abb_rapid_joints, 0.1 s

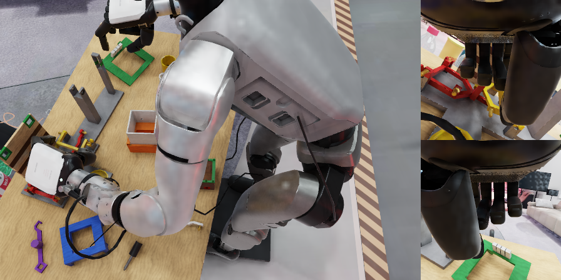R joints -50 -105 65 -24 -4 25 -57, 291 -209 282, 30 14 -94, 89 32 34, 46, tips 6 84 207, -10 180 199, -14 79 131, -32 79 122, -51 87 115. L joints -54 37 -22 33 20 -23 23, 341 76 229, 7 -87 -49, -94 11 -32, 60, tips -52 -78 190, -71 -191 183, -50 -79 119, -66 -78 108, -83 -83 96. Camera -54 359 879, 8 -48 -87, -99 -17 0
T_ROB_R: MoveAbsJ [-50.3,-104.8,64.7,-23.7,-3.7,25.4,-56.8], vmax, fine, tool0;
T_ROB_R: g_MoveTo 46.0;
T_ROB_R: Set_thumb [6.2,83.5,206.7];
T_ROB_R: Set_index [-10.1,179.9,199.1];
T_ROB_R: Set_middle [-14.3,78.6,131.0];
T_ROB_R: Set_ring [-31.7,79.4,121.7];
T_ROB_R: Set_little [-51.4,87.1,115.2];
T_ROB_L: MoveAbsJ [-53.5,36.5,-22.0,33.5,20.3,-22.8,23.3], vmax, fine, tool0;
T_ROB_L: g_MoveTo 59.7;
T_ROB_L: Set_thumb [-52.4,-78.3,190.2];
T_ROB_L: Set_index [-71.0,-190.6,183.3];
T_ROB_L: Set_middle [-49.7,-79.2,119.1];
T_ROB_L: Set_ring [-65.6,-78.5,108.0];
T_ROB_L: Set_little [-83.3,-83.3,95.8];

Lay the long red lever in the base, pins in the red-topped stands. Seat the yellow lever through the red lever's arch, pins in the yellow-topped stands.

T_ROB_R: g_MoveTo 52.8;
T_ROB_R: Set_index [-10.1,179.4,199.1];
T_ROB_L: MoveAbsJ [-55.3,35.1,-22.9,38.3,21.3,-24.8,24.8], vmax, fine, tool0;
T_ROB_L: g_MoveTo 67.2;
T_ROB_L: Set_thumb [-52.4,-78.4,190.2];
T_ROB_L: Set_index [-71.0,-190.4,183.3];
